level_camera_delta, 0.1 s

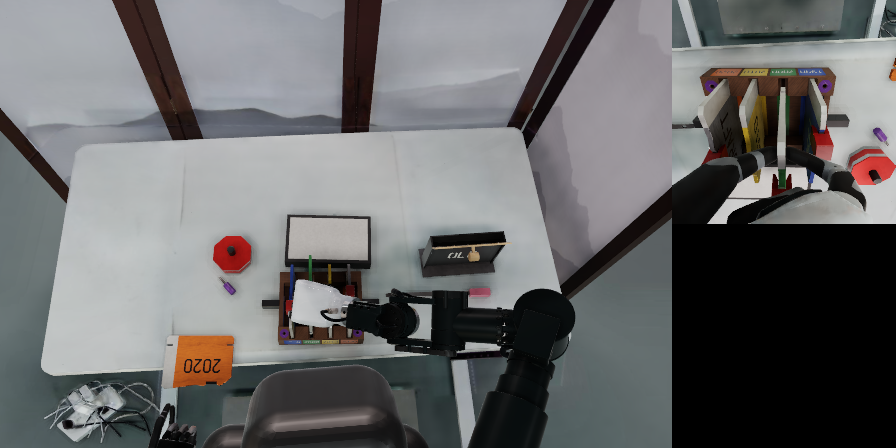R -34 1111 331, 0 98 18, -100 0 -1, 5, tips -28 137 180, -33 160 188, -34 130 137, -57 132 135, -75 133 133. L -328 1241 163, -17 0 98, 0 100 0, 28, tips 48 128 182, 54 172 190, 48 129 136, 70 131 131, 89 132 128. Camera 1275, 2 90 43, 100 -2 0

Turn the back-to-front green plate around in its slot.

R499506498499500500495t500500500i500500500 L500500500500500500506t500500500i500500500l500500500
